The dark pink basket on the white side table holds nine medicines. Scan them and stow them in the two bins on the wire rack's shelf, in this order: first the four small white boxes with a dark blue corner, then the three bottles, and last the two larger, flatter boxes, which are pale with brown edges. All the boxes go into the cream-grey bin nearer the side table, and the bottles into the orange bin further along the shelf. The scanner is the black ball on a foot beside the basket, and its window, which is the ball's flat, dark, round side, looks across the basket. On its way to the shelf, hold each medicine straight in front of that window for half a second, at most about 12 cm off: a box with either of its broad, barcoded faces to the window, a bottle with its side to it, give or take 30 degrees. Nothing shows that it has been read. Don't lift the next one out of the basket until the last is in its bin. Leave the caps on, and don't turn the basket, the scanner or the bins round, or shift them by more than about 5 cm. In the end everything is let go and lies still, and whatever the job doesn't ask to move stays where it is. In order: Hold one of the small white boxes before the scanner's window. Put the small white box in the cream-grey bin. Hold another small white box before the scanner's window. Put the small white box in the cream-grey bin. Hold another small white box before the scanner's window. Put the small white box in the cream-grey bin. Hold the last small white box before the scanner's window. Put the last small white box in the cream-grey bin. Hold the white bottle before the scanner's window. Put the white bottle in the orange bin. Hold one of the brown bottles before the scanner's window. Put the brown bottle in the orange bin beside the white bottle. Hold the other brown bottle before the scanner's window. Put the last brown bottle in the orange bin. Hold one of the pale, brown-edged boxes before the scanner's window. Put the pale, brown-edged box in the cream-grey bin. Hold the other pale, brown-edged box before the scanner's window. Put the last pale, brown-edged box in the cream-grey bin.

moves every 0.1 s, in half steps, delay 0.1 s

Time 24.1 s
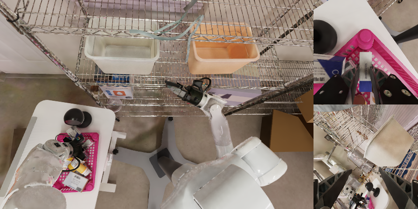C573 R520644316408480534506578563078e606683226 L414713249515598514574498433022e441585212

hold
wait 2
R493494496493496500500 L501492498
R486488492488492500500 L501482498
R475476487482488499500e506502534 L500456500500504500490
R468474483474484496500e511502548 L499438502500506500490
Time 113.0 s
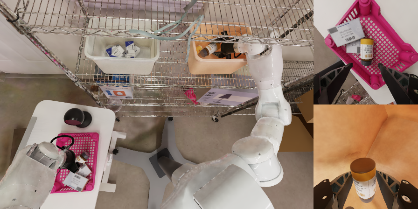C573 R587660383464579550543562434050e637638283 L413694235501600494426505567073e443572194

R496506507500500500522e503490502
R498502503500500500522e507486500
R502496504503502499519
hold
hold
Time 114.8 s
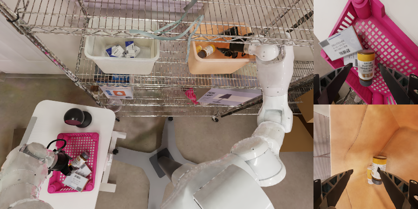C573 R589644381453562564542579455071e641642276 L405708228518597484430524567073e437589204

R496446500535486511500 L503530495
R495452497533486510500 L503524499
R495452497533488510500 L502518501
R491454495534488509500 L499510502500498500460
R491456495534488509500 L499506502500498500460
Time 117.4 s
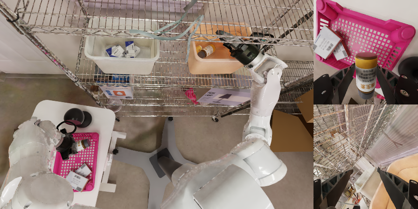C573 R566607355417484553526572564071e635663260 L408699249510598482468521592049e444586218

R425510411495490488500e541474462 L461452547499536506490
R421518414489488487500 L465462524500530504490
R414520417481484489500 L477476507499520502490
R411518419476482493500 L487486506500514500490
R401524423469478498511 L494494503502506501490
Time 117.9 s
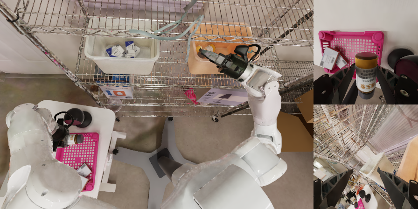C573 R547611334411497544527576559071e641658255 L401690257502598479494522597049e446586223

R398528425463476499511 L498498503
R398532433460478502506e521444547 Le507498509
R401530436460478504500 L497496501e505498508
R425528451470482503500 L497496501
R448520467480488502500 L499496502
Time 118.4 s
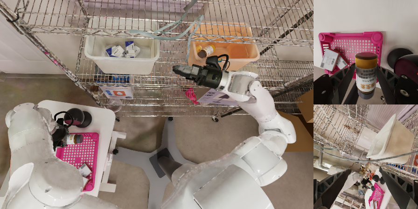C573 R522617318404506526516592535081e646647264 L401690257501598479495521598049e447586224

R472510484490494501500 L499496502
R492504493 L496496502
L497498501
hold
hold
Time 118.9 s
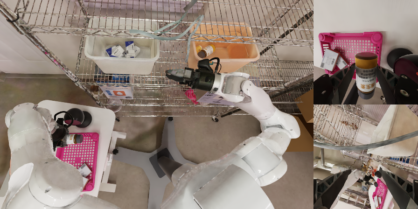C573 R517619315403507522514594530081e646642268 L400690257501598479495521598049e447585223

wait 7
R485508491501500503500 L507486511506502501490
R472516481 L514474520512504503490
R451530464501498505500 L537444536527508509490
R438536456501498510500 L556426543536510514490
R428546446499498509500 L578412541541510517490
R426546445501498510500 L587416533540510519490e573392427
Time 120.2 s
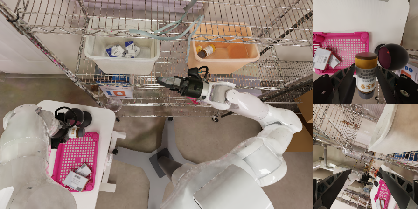C573 R505627308403500523508595530081e641644272 L409675267489599506500494600049e454567212

R417550437500496512500 L586424523534512518490e575412433
R408552436499498513500 L576432513529510517490
R405554437499498513500 L554454507522506511490
R407556438499498513500 L537472504513506505490
R406558439499498513500 L518490501505502503490
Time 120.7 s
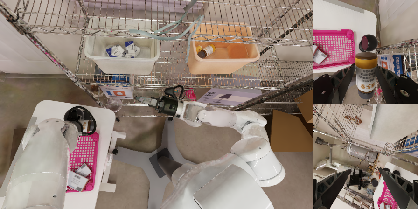C573 R485638294403490522497595531081e624663274 L424660272479593530509472595049e467551198

R404560438500498512500 L507496500
R403560440500500512500
R404558443500500512500
R404558443500498512500
R403558445500498512500e403532447
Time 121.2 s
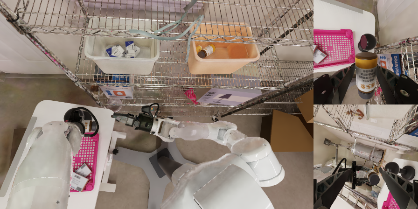C573 R458653277405477521484594531081e597679263 L426660271478593531509470595049e468550196

R395554450499500509500e396524448
R392552455499500509500
R401520483
R412498508
R432480518
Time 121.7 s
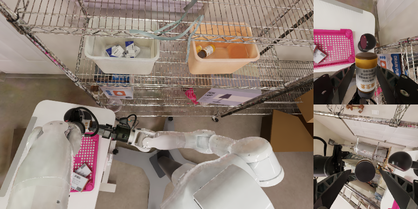C573 R435660269407470520477592531081e575683255 L426660272478592531509470595049e468550196

R446486512
R463492511501502498493e463490492
R474492508500502500493e473494491
R487498506500500500460
R495500504502500501460
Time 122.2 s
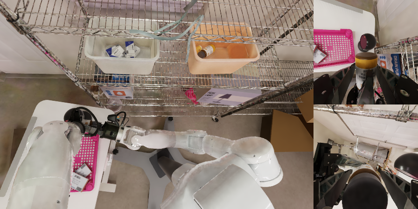C573 R424657271407471521478592531069e564680255 L426659272478592531509470595049e468550196

R499498502502500501460
R499500502500500500460
R499500502501500498460
R499500502501500498460
hold
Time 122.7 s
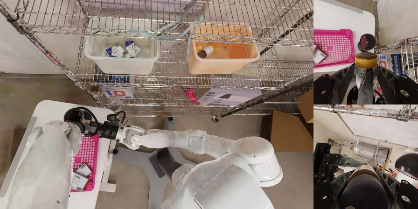C573 R423657271407470521478592531050e563679255 L426659272478592531509470595049e468550196

hold
hold
L500500500500502500525
L501500498500502500525
R515502502502502501490 L501486494501498498521
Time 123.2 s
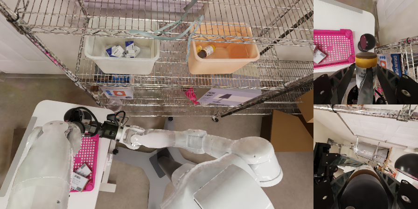C573 R423657271407471521478592531050e564679255 L426659272478592531510470595061e468550196

R530500501504502500490 L504474489
R554500515511508497490 L506460478505482499500
R570496527518512497490 L508454467508470498500
R587496545526520495490 L503462467510466499500
R596494557533524492490 L499474469513462498500
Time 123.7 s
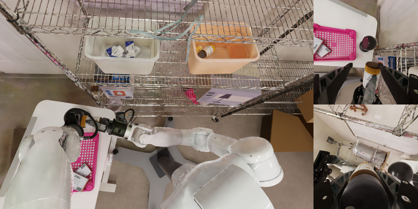C573 R435659277407472525484589543050e575681258 L428651267475591532495466594073e473547189

R601490562536526491490 L498486471511462497507
R598486565536528491490e581500504 L498490476511462497507e527490486
R596484562533532492490e576498494 L497494477513462498500e527490490
R596484562530534492490 L495496476513462498500
R595480559530534492490 L497500477511460497500
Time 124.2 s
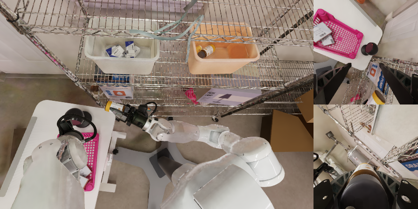C573 R460657294413471540508571570050e596681261 L427647261466588532463456582079e479544183

R597478560528534491490 L496500479511460497500
R598472554526536492490 L497500482513462498500
R599470552525540494490e553492473 L495500481513462498500
R599466545519542495490e544498461 L497504482512464495500
R602466544516544496490 L497504482512464495500
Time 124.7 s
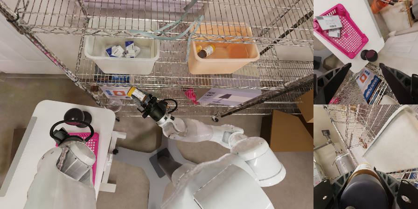C573 R486652309428465560540551577050e611678260 L426647256458586528436450558079e481544180

R603456538513544498490 L495504481511462497500e509498505
R602456535509544501490 L494506483511462497500e509496508
R600452527505546503490 L493508480510462499500
R600452524502546504490e494514443 L496510479511462497500
R596448522501546505490e484516441 L496510479511462497500
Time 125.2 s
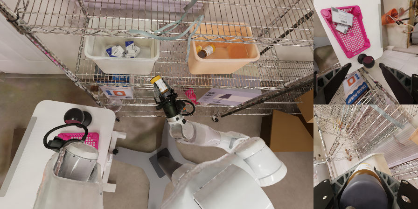C573 R512642319457460581569543558050e616678250 L425648252451584522420447526079e482544180

R598448523500548507490 L494512478511462497500
R595446519498546508490 L494514475511462497500
R594446518495546509490 L492514474509462496500
R594442518496546511490 L489518472509462496500
R594440518496544511490 L487520471511462497500
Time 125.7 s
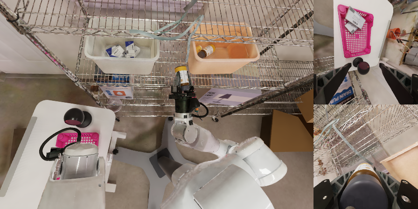C573 R537629325497461592585548523050e607683240 L424651247448584514415449491079e482543183

R593438523493544512490e418516489 L483530462511462497500
R596436527492544514490e403514496 L480540456511462497500
R595438535492540514490 L478556447511462497500
R594438542491536511490 L475568444511462497500
R581444560491528507490 L475576436510460494500
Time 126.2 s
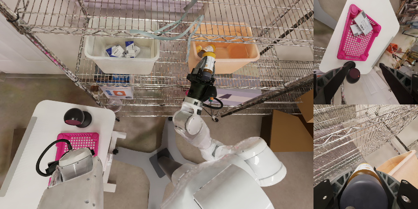C573 R561614332536469588582556486050e587685242 L418660237446584506423454456079e478545188

R568452573491518504490e426484558 L473578435511460493500
R552470589490506501490e446482552 L474580438511462493500
R541484596490498501490 L471578439512462495500
R528500602493492500490 L472576442512460495500
R520508603492488502490 L472576442510460494500
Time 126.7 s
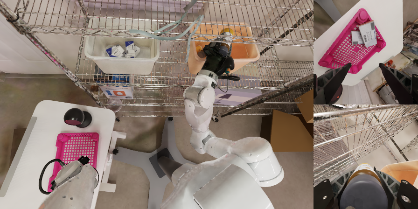C573 R575605353543477587579555475050e573682257 L412679223449586499442464427079e463552191

R519526602489486510490 L474566450509466496500
R521534598488486516490 L478556455508472498500
R526548583486492527490 L485540466505480499500
R530552567485496533490 L491528476504486498500
R527550544485500537490 L494514487501492498500
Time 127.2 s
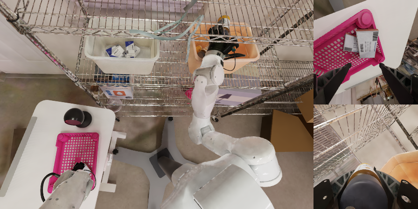C573 R581615379536495593571567477050e567676267 L407693213452588494461473412079e451562190

R531546530485506537490e445472514 L497506494
R528540519486508536490 L498502496
R529540515486510536490 L500502496
R527536509488512537490 L500502496
R526536506488512537490 L500504496
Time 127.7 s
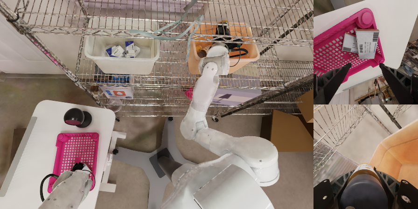C573 R588624383541517590546581463050e557670271 L406693213453588493463473411079e450563190

R528536503486512536490 L500504496
R530536501486514536490 L500502496
R530534501489514535490 L500502496
R527536502489514535490e488468528 L500502496
R531538499486514536490 L499502497
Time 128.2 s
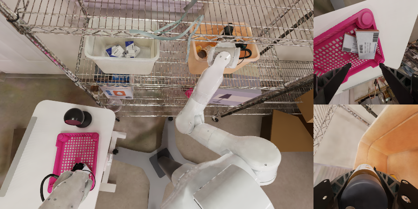C573 R596634383542541581514585449050e550660277 L406693213453588493463473411079e450563190

R531536499487514534490
R533536499487516534490 L500502496
R532540498487516534490 L499502495
R535540500487516534490e486444531 L499502495
R535544500487516534490e488438532 L500502496
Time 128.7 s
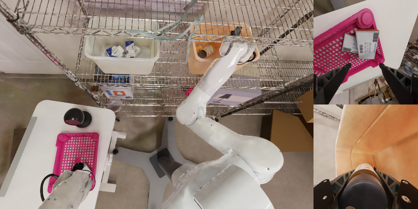C573 R605644382536563569480577439050e549651285 L406693213453588493463473411079e450563190

R528544503489514531490
R530546504489512526490
R522536506492508521490e501458522
R518528506494506515490e494456518
R508524510497504510490
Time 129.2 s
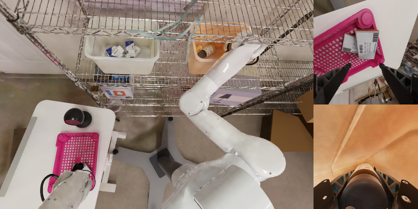C573 R612654383527577558457564436050e549640292 L406693213453588493463473411079e450563190

R513526510498504508490
R510520511e499478509
R507514511e494474506
R497508510499500502523
R498508503499500502523
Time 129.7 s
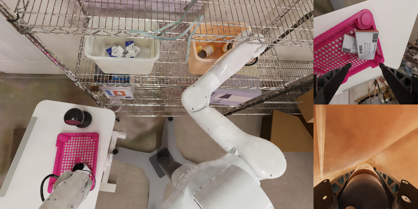C573 R615659385525579556452561436051e549634294 L406693212453588493463472411079e450563190

R499502502500500500520
hold
hold
hold
hold
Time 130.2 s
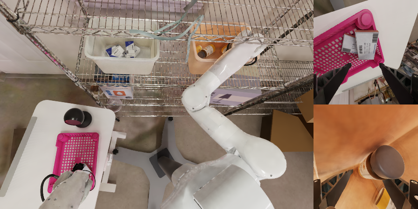C573 R614660385524579556452560436072e549634294 L406693212453588492463472411079e450563190

R499494497 L492510498
R497488494501498498500 L487522495502502501500
R485468491505494491500 L481538493
R474450489508490486500e465488477 L476548490504502500500
R465446496513484478500e460496469 L474546496
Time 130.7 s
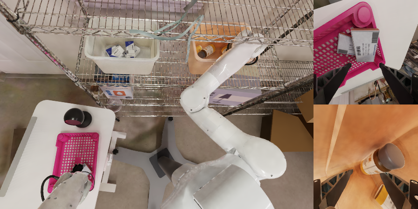C573 R612655384526577558457563436072e546634292 L403699211452588494462473412079e447567190

R463444504517480475500 L477540496
R464454506515480471500 L483530501
R467456508516480470500 L485524502
R466462510516480470500 L486522504
R470464508516482470500 L486522504
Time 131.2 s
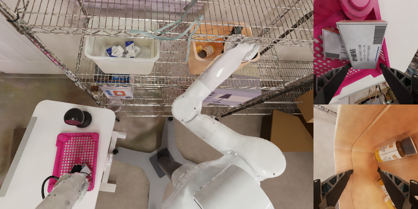C573 R603642386531560574486579441072e540639284 L398708209452588495462474412079e441575191

R470466508516482470500e514562473 L491516504
R470466508516480470500e523568477 L492510505
R473466507515482467500 L495506504502500501460
R473464507517482468500 L498504503502500501460
R474470505516482470500 L500502504502500501460
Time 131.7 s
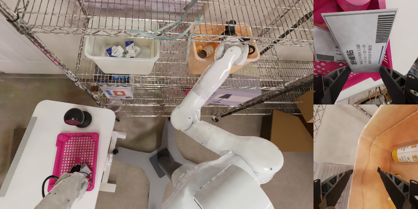C573 R595633389531539586519587454072e542652278 L397711209452588495462474411063e439578192

R476470505516484470500e540556484 L500500504500500500460
R483478501512490477500e541548489 L501500503500500500460
R488486500507494483500 L501500503500500500460
R493492500504496493500
hold
